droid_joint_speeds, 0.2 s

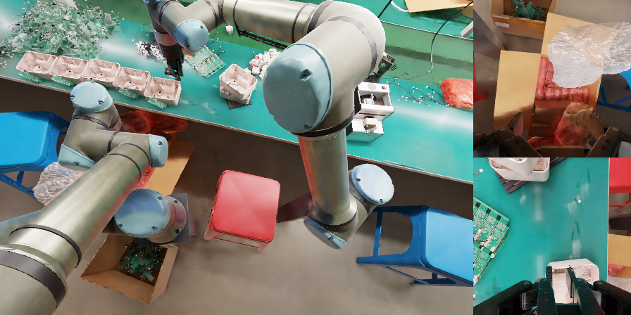R joints 125 -53 75 -113 -90 -33, 515 217 103, 0 1 -100, -93 36 0, 21. L joints 78 -112 154 -134 -78 9, 271 440 51, 7 21 -98, 35 91 22, 87. Camera -87 121 790, 34 -11 -94, -13 -99 7

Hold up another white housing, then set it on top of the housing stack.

[0.22, 0.34, -0.40, 0.06, -0.01, -0.15, 0.77, 0.00, 0.00, 0.00, 0.00, 0.00, 0.00, 0.00]
